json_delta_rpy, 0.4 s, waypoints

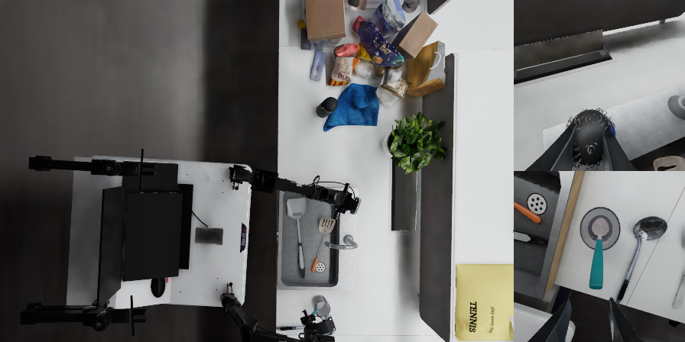R 369 -314 216, 13 9 -99, 39 -92 -3, 39. L 536 196 150, 82 -25 -51, -29 -96 0, 26. Camera 67 349 2000, 2 -1 -100, 100 6 1

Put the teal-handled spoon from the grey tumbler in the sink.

{"right": {"position": {"x": -2.5, "y": -9.6, "z": -1.4}, "rotation": {"roll": -1.5, "pitch": -0.2, "yaw": -2.5}, "grip": 0.46}, "left": {"position": {"x": 2.3, "y": -0.9, "z": 7.2}, "rotation": {"roll": -0.4, "pitch": -1.6, "yaw": -0.1}, "grip": 0.00}}
